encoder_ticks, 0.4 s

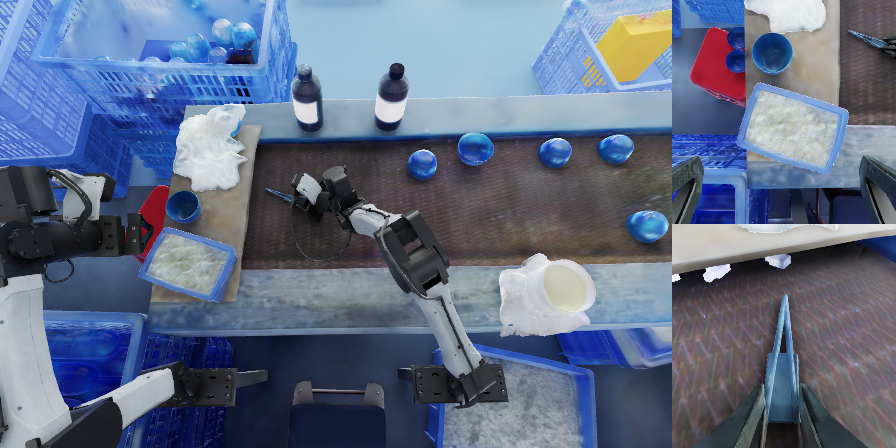R joints 30 148 96 18 -33 -21, 488 80 13, 32 82 -47, 93 -37 0, 22. L joints 12 78 98 -84 6 11, 277 354 336, 45 -1 -89, -1 -100 1, 98. Camera 48 -44 918, 37 1 -93, -1 -100 -2
2389,3736,3137,2254,1672,1814,22,2188,2935,3164,1089,2117,2178,98

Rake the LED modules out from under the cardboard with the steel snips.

2401,3731,3124,2258,1679,1818,0,2188,2935,3164,1089,2117,2178,98
